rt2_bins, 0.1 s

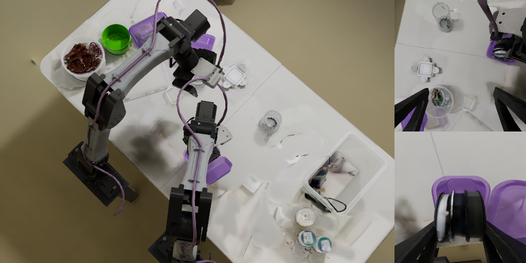R 269 -8 81, -1 0 -100, -20 -98 0, 55. L 406 117 205, 8 -49 -87, -98 -17 1, 87. Camera 73 -186 1379, 18 17 -97, 69 -72 0

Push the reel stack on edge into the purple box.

0 128 128 126 128 128 128 146 128 128 128 128 128 128 4
